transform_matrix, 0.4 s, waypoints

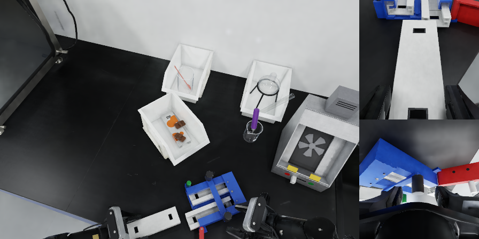R 334 -124 87, 7 71 -71, -99 12 2, 49. L 238 128 38, 51 -67 -54, -79 -61 1, 47. Camera 171 -8 790, 51 16 -84, 30 -95 1
right matrix: -0.096 -0.993 0.069 0.334 -0.699 0.117 0.705 -0.124 -0.709 0.019 -0.705 0.087; gripper: 0.049
left matrix: 0.341 -0.790 0.509 0.238 -0.423 -0.612 -0.668 0.128 0.839 0.013 -0.543 0.038; gripper: 0.047

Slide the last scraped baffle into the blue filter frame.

right matrix: -0.082 -0.993 0.080 0.337 -0.703 0.115 0.702 -0.109 -0.707 0.001 -0.707 0.073; gripper: 0.048
left matrix: 0.319 -0.795 0.517 0.243 -0.418 -0.607 -0.676 0.124 0.851 0.000 -0.525 0.040; gripper: 0.004
